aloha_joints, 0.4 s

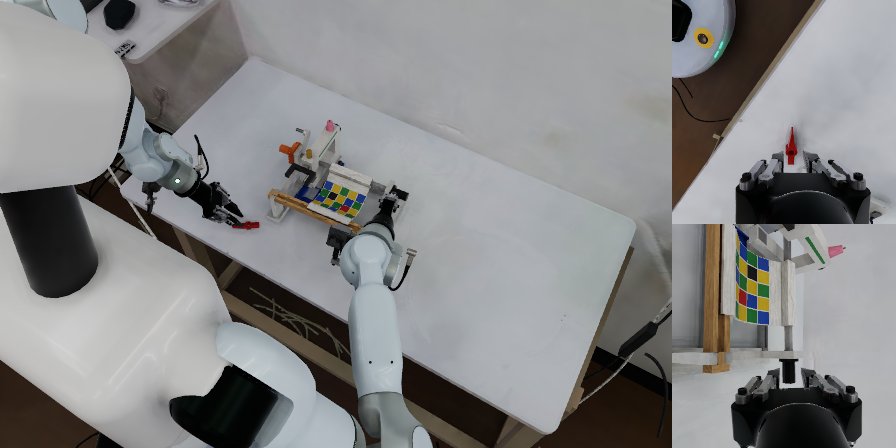R joints -49 58 -6 99 -53 -23 -29, 596 -122 135, 83 23 -50, 50 4 86, 31. L joints -42 -59 143 -100 83 16 3, 424 198 33, 29 -40 -87, 81 58 0, 28. Camera -99 -422 1183, 46 30 -84, 52 -85 -2
[-0.730, -1.033, 2.503, -1.752, 1.440, 0.285, 0.055, 0.32, -0.847, 1.020, -0.096, 1.732, -0.920, -0.403, -0.500, 0.35]

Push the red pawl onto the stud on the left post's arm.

[-0.681, -1.052, 2.475, -1.714, 1.430, 0.287, 0.061, 0.32, -0.847, 1.020, -0.096, 1.732, -0.920, -0.403, -0.500, 0.36]
